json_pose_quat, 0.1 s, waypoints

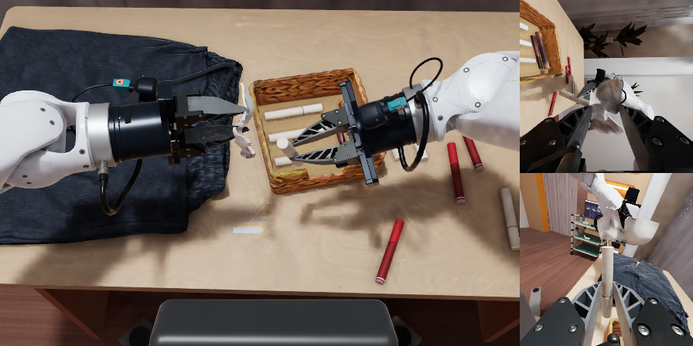R 398 -37 205, -13 95 -30, 95 20 23, 14. L 397 34 270, 14 -99 -8, 1 -8 100, 38. Camera 8 3 851, 48 1 -88, 0 -100 -1
{"right": {"position": [0.398, -0.037, 0.205], "rotation": [0.395, -0.452, -0.666, -0.442], "gripper": 0.014}, "left": {"position": [0.397, 0.034, 0.270], "rotation": [0.676, 0.733, 0.053, 0.048], "gripper": 0.038}}

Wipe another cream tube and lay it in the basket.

{"right": {"position": [0.400, -0.027, 0.208], "rotation": [0.447, -0.461, -0.618, -0.454], "gripper": 0.000}, "left": {"position": [0.398, 0.029, 0.270], "rotation": [0.676, 0.734, 0.053, 0.048], "gripper": 0.000}}
